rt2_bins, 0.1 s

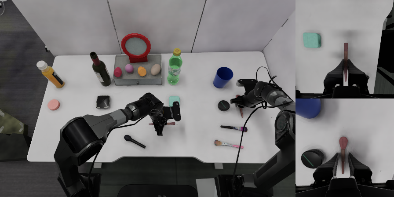R 370 -396 15, 18 0 -98, 1 -100 0, 28. L 257 -13 60, 1 -18 -98, -100 -3 0, 9. Camera 0 9 854, 43 5 -90, 2 -100 -5

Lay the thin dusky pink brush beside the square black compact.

0 127 128 136 129 128 125 179 137 145 128 130 129 158 244
